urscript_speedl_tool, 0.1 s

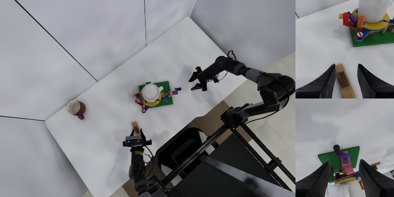R 257 905 263, -48 84 -25, 13 -21 -97, 47. L -57 898 -1, -5 60 80, 100 0 6, 36. Camera 1022, 0 98 20, 100 0 0

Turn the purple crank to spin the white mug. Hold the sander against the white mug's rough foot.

speedl(in_tool([0.000, 0.000, 0.000, 0.00, 0.00, 0.00]), a=5) # right
rq_move(134) # right
speedl(in_tool([0.004, 0.000, 0.001, 0.03, 0.03, 0.02]), a=5) # left
rq_move(164) # left
